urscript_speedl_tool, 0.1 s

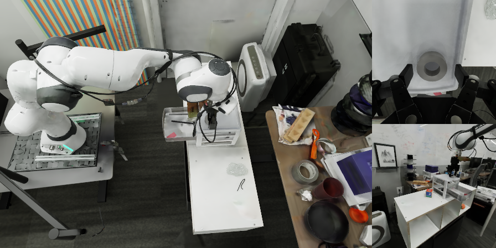R 94 913 482, -2 100 -1, 7 0 -100, 69. Camera 1403, -1 89 45, 100 1 0

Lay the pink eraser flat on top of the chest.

speedl(in_tool([-0.001, -0.002, -0.063, 0.00, 0.00, 0.00]), a=5)
rq_move(49)
